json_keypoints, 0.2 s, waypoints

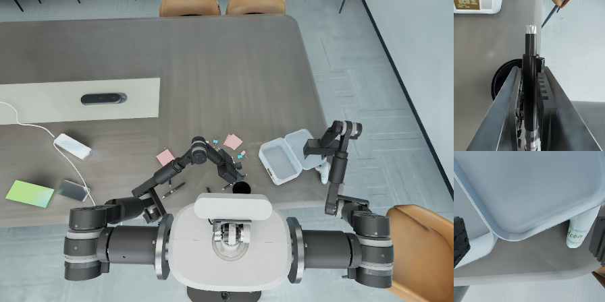R 489 -422 150, 3 0 -100, 0 -100 0, 80. L 349 -51 196, -20 -62 -76, -92 -16 37, 9. Camera -109 20 1345, 46 -1 -89, 2 -100 2
{"right": {"points": [485.9, -422.8, 269.5, 488.7, -372.3, 149.8, 489.1, -472.3, 149.3]}, "left": {"points": [372.5, 23.4, 286.8, 335.6, -53.2, 200.9, 362.0, -48.5, 190.2]}}

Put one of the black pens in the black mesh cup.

{"right": {"points": [485.9, -422.9, 269.4, 488.7, -372.4, 149.7, 489.0, -472.4, 149.3]}, "left": {"points": [366.8, 20.8, 284.5, 331.4, -60.3, 202.8, 350.2, -59.2, 196.0]}}
